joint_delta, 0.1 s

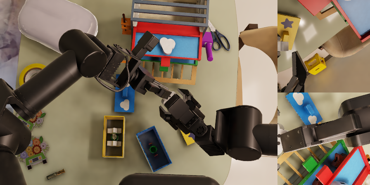R joints -70 -50 110 -129 -76 23 -46, 367 -45 180, 60 41 -68, 70 -68 22, 68. L joints -54 31 -65 -85 81 64 -22, 391 -20 191, -21 -77 -61, -62 -38 69, 16. Camera 163 45 1168, 22 1 -97, 5 -100 0

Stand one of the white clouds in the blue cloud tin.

R482448503435493515490500 L500500500500500500500484
